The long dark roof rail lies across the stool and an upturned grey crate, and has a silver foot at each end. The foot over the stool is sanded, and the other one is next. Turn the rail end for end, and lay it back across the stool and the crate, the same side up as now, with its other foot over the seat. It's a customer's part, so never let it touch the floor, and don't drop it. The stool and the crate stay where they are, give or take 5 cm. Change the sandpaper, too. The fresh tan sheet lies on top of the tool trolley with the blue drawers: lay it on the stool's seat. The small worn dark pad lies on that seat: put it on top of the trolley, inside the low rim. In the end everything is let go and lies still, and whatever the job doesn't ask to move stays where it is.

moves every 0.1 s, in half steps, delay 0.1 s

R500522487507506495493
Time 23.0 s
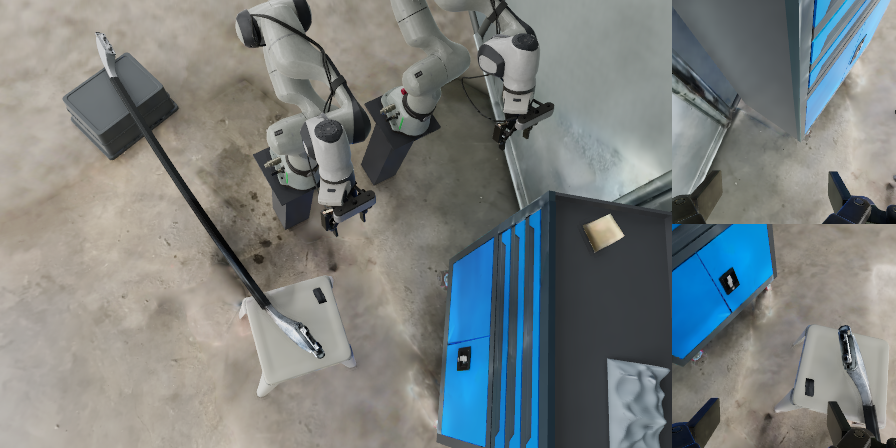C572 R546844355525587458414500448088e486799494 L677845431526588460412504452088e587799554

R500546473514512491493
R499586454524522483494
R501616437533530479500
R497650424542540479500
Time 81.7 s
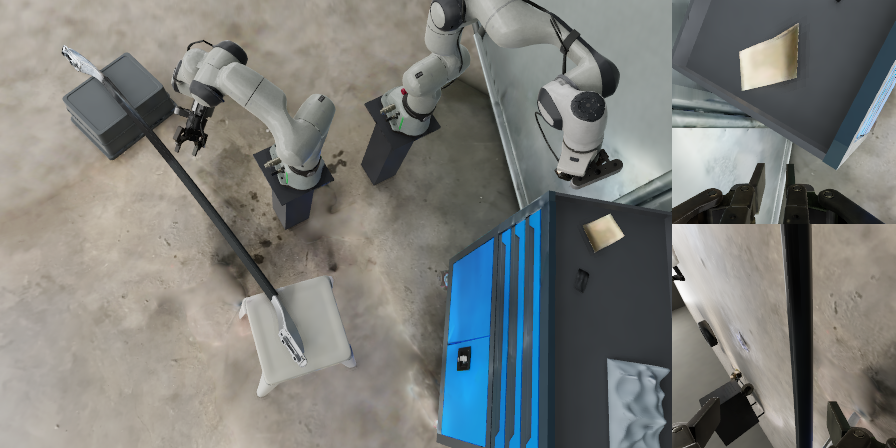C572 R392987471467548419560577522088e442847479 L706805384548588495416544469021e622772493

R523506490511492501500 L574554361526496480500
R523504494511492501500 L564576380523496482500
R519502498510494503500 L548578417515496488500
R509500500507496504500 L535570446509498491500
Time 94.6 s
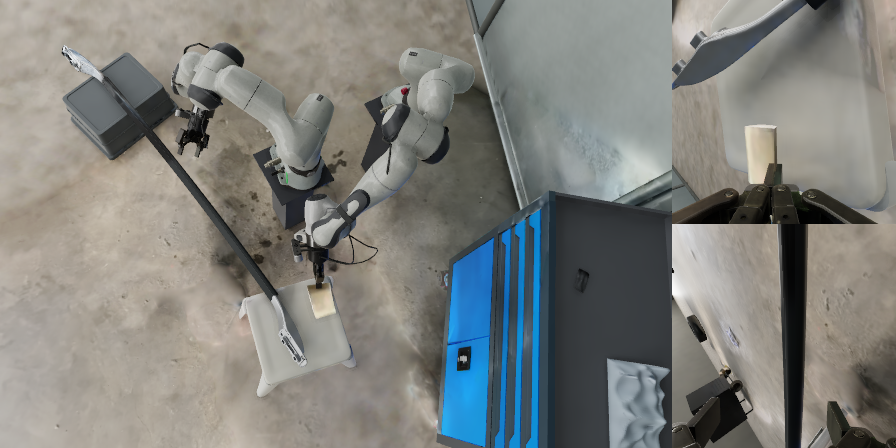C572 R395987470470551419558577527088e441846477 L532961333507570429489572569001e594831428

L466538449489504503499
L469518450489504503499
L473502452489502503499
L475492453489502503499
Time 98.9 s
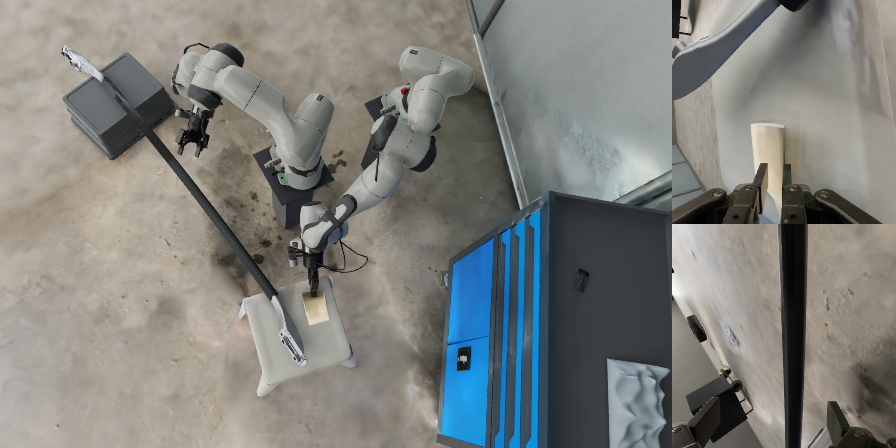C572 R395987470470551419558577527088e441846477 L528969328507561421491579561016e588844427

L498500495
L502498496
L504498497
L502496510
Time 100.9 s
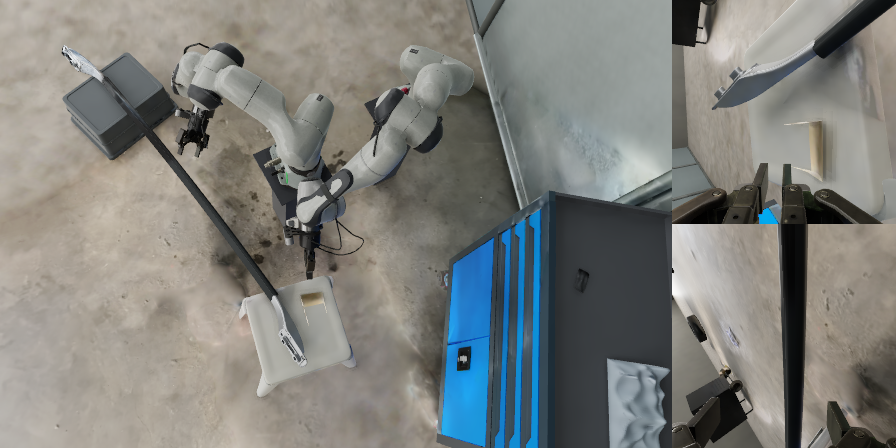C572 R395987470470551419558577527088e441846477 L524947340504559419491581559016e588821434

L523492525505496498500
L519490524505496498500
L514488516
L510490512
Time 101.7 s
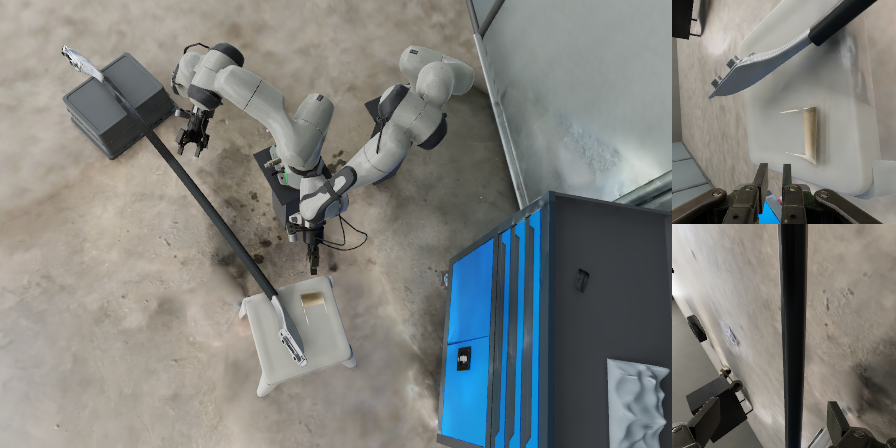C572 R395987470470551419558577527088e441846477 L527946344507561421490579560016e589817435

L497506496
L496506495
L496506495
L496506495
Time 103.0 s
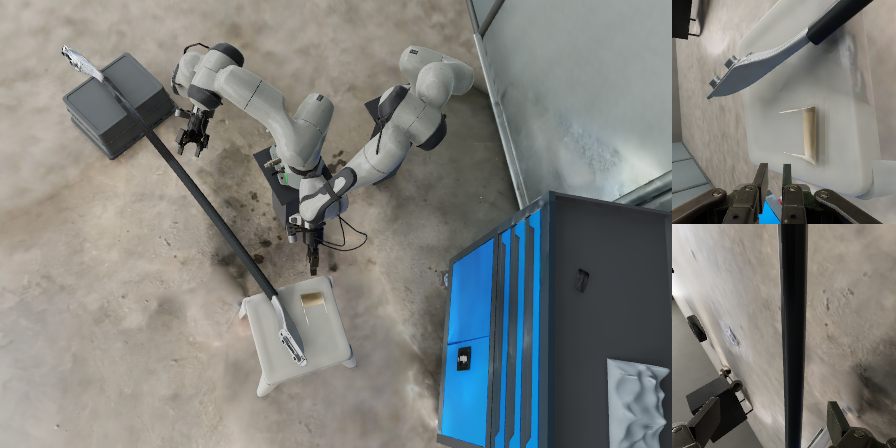C572 R395987470470551419558577527088e441846477 L527946343507561421490579560016e589818435

hold
hold
hold
hold
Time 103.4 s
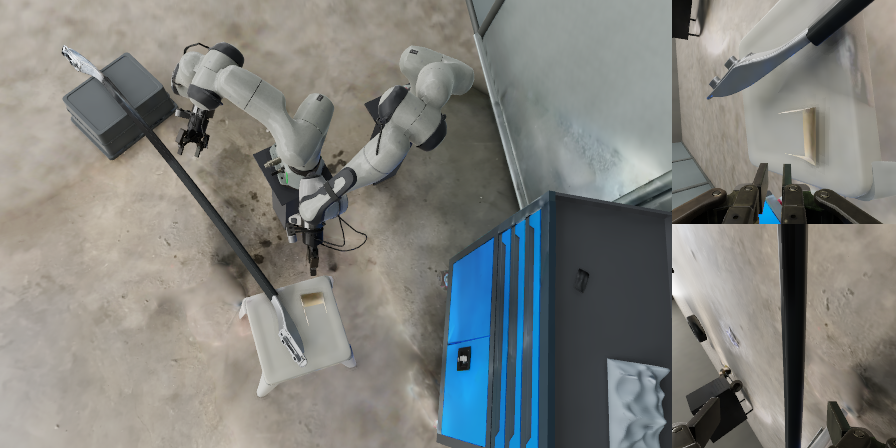C572 R395987470470551419558577527088e441846477 L527946343507561421490579560016e589818434

done
